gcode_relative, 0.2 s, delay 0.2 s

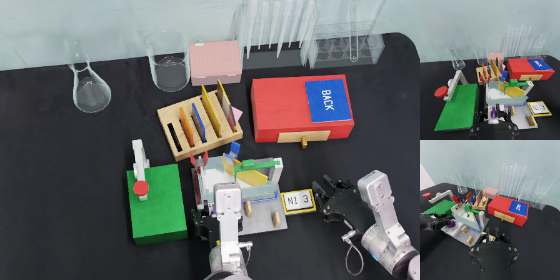R 436 -194 122, 80 46 -38, 49 -87 -2, 18. L 413 12 91, 82 9 -57, 8 -100 -5, 24. Camera 96 35 1084, 42 -2 -91, -4 -100 0

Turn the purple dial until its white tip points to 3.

T1 G91 G1 X0.5 Y-3.2 Z0.4 A-0.1 B-0.1 C-0.1 S18.4
T2 G91 G1 X-2.1 Y-0.6 Z-1.6 A-0.3 B0.3 C-0.2 S24.8
